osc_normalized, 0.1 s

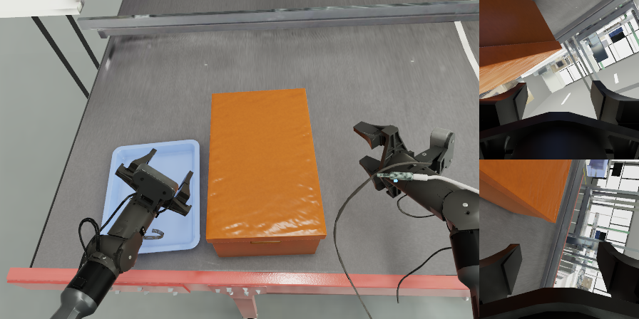R 373 -217 290, 82 44 -38, 28 26 92, 83. L 360 187 247, 93 -26 -27, 36 79 49, 82. Camera 0 -16 867, 51 7 -85, 2 -100 -7

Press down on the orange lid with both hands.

[0.060, 0.051, -0.084, -0.104, -0.008, 0.121, -1.00, 0.032, -0.048, -0.050, -0.182, 0.156, 0.040, -1.00]
